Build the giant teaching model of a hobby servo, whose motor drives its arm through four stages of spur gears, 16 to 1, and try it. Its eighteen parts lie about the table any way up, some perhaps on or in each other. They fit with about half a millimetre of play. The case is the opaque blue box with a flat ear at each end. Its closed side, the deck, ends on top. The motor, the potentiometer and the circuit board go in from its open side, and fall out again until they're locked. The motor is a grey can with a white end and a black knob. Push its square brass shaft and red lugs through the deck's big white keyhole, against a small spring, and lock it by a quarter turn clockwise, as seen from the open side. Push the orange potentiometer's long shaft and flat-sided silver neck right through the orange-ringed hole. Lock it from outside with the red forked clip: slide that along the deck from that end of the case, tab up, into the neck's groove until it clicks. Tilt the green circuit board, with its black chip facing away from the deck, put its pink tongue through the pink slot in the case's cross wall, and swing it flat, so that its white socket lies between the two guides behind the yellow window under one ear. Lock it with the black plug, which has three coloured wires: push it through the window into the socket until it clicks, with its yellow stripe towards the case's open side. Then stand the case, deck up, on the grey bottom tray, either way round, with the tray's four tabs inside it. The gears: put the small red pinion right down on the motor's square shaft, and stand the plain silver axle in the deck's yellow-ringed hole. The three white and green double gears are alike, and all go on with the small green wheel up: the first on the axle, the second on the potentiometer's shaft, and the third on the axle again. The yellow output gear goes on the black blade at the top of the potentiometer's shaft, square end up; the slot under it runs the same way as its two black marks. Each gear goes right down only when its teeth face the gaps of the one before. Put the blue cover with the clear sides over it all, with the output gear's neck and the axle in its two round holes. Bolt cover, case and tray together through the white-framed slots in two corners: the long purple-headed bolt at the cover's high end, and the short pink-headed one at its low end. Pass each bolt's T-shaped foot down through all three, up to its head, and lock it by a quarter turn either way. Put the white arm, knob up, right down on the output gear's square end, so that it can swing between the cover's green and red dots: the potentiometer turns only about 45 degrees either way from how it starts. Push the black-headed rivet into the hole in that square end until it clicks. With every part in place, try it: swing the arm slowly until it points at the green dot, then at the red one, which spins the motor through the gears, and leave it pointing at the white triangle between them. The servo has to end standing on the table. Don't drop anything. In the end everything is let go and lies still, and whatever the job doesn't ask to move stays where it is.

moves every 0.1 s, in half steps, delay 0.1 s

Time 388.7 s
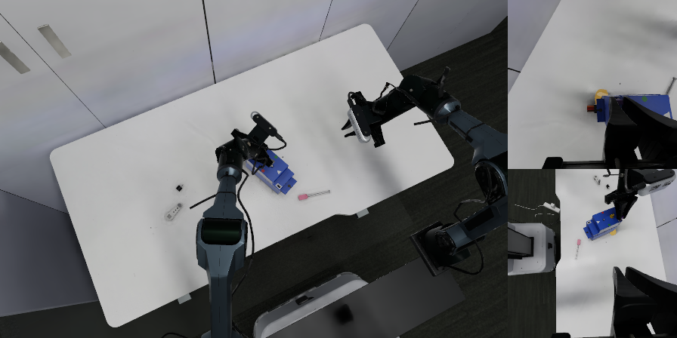C575 R564742345453588492460488591016 L510778348535586538574500433014

L509498504496500505490
L509496504
L510496502
L512496499
L510496498
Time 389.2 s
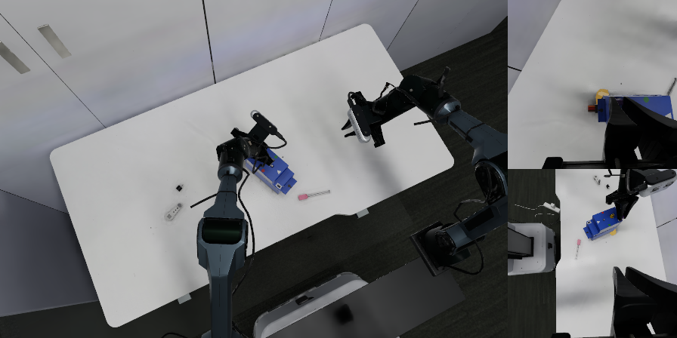C575 R564742345453588492460488591016 L510778349533587538575500434014

L510496498
L510498498
L509496500
L507496499
L507498499
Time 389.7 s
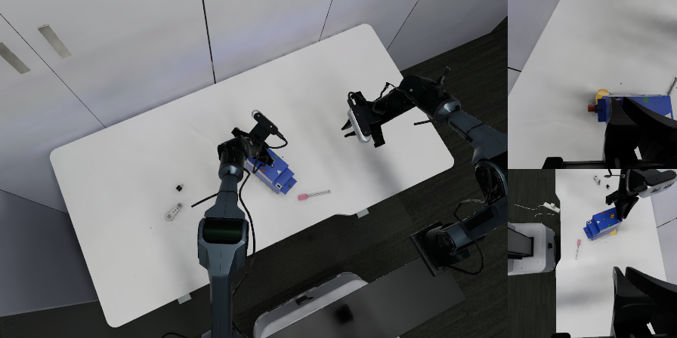C575 R564742345453588492460488591016 L511778349533587537574500433014

L503498499
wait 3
L497502501
L494506499
L494506499
L494506499
L496506498501494498490
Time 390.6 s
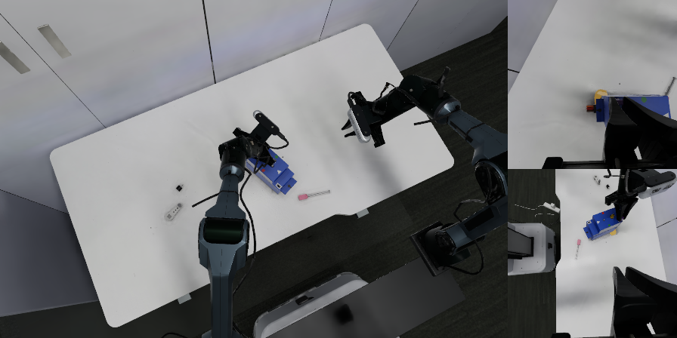C575 R564742345453588492460488591016 L511778348533587536574500432014

L499506497501492498490
L498506499501480498490
L498506499501470498490
L498506499500464500490
L500506500500462500490
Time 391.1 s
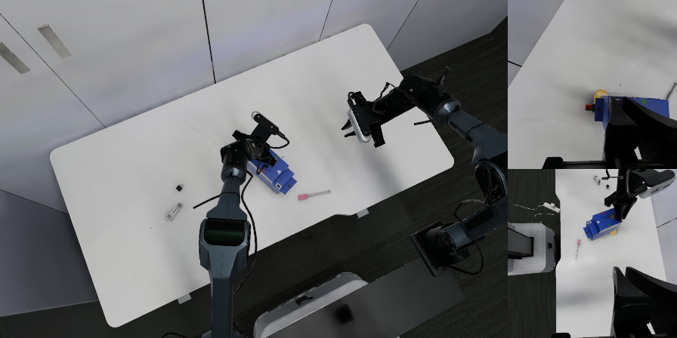C575 R564742345453588492460488591016 L511778348529587541582500442014

L500506500500462500490
L497506501500462500490
L497506501500462500490
L497506501500462500490
L496506500503462499490
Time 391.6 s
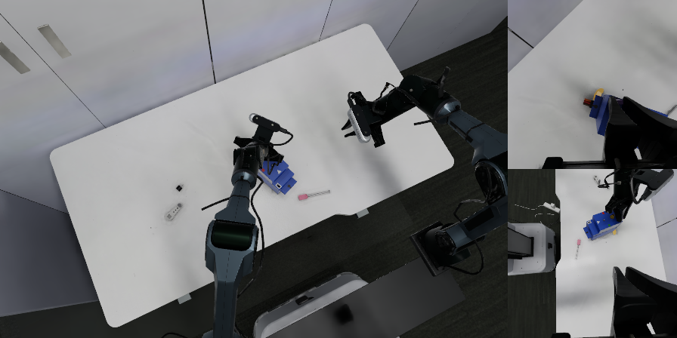C575 R564742345453588492460488591016 L512778348517587546594500465014

L496506498503462499490
L496506500503462499490
L496506500501462498490
L496506500500462500490
L496506500500462500490
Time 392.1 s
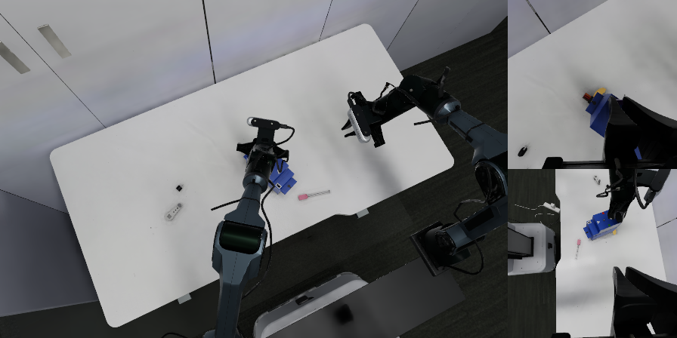C575 R564742345453588492460488591016 L512778348505587549600500491014

L496504500500462500490
L496504500500464500490
L496504500500464500490
L496504500500464500490
L496504500500462500490
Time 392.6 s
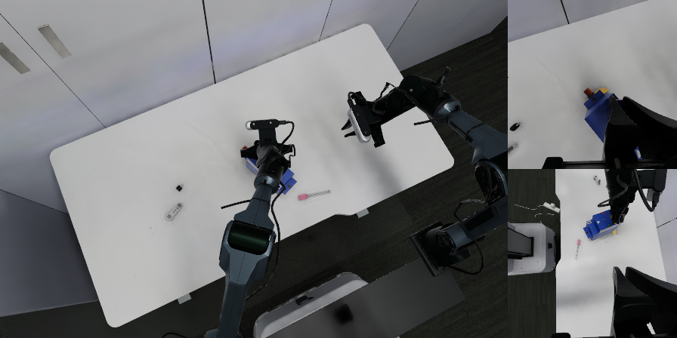C575 R564742345453588492460488591016 L512778348492587549599500517014

L496504500499462502490
L497502501499462502490
L496502500499464502490
L496502500500464500490
L496502500500464500490
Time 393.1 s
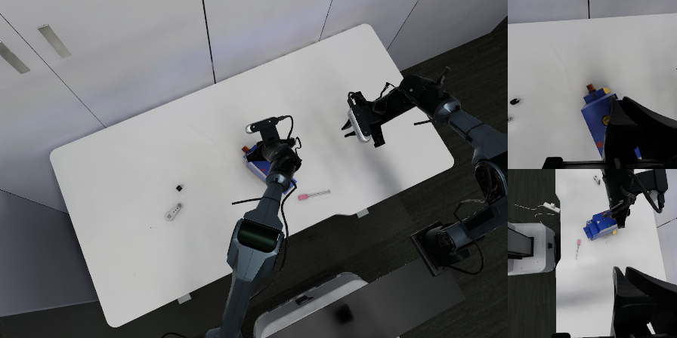C575 R564742345453588492460488591016 L512778348479587545591500542014

L496502500500464500490
L496500500500464500490
L497500501500464500490
L497500501500462500490
L496500503500462500490
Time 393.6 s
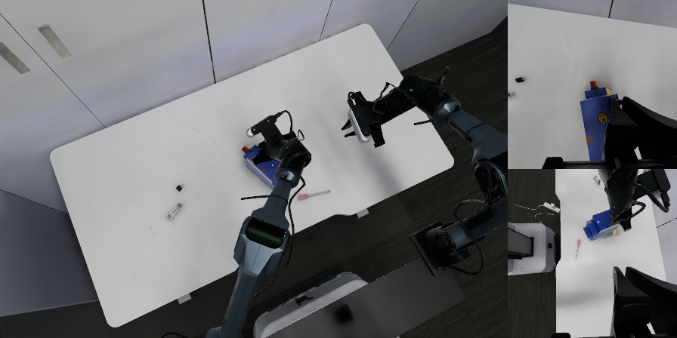C575 R564742345453588492460488591016 L512778348468587538577501563014

L496500500500462500490
L496500500501474498490
L496500500501486498490
hold
hold
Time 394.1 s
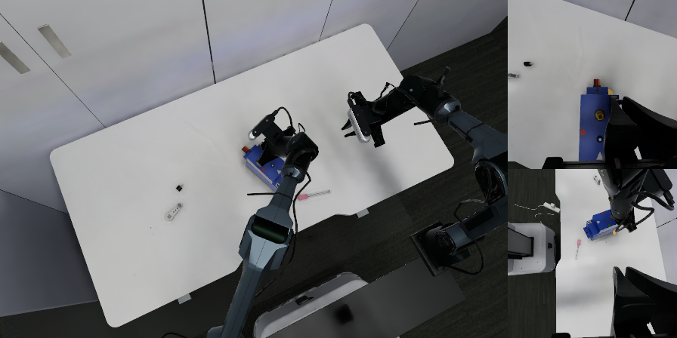C575 R564742345453588492460488591016 L512777348462587533567501575014

hold
hold
hold
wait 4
L497500501502500501514
L497500501502500501512
